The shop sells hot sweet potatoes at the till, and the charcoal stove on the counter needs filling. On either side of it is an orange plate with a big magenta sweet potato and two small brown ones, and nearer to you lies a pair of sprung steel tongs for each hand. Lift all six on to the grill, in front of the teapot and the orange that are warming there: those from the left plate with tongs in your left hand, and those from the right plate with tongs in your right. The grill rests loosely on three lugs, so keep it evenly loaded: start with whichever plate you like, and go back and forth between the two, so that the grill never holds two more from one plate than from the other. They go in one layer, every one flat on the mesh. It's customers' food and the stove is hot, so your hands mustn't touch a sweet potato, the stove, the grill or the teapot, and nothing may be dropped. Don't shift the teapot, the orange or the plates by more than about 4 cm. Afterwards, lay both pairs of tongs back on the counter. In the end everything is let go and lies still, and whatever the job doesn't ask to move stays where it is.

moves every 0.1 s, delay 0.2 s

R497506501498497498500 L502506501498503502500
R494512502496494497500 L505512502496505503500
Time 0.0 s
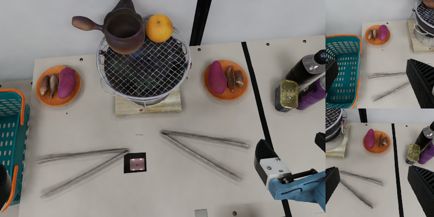C571 R559606267493567574599498511095 L418601254494563577600504505096

R489523504493489493500 L509522504493510506500
R485531506490486491500 L511529506490513508500
R482537508488483489500 L513534509488515510500
R484537509488483487500 L514536510487516511500
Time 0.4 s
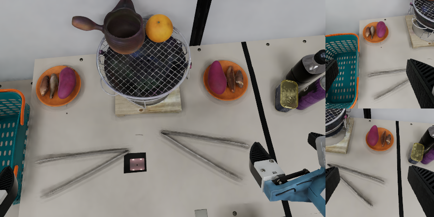C571 R555612267489572569598495521095 L420606254497567574600508497096

R484537510488482486500 L514537510487517512500
R484536510489482486500 L513536509488517512500
R484536510489482486500 L513535509488517512500
R484536510489482486500 L513534509488517512500
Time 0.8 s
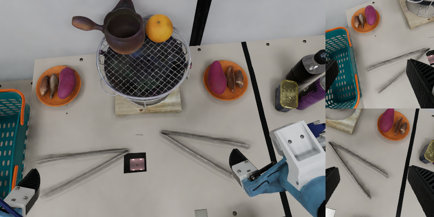C571 R549624269486583554590488541095 L425618256501578563596518476096

R484536510489482486500 L513534510488517512500
R485536510489482486500 L513534509488517512500
R485536510489482485500 L514534509488517512500
R485537510489482485500 L514534509488517512500
